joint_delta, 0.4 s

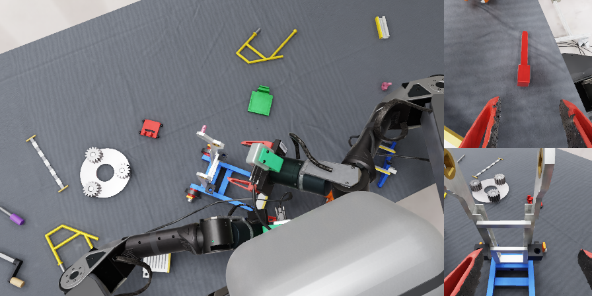R joints 12 144 -23 -84 -85 70, 322 -32 213, 64 59 -49, 68 -73 -1, 79. L joints 1 157 -46 37 64 3, 150 -50 57, -26 -59 -76, -94 34 5, 46. Camera 217 68 923, 21 -10 -97, -44 -90 0

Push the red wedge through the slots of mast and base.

R500500500500500500499 L504510490504504502499
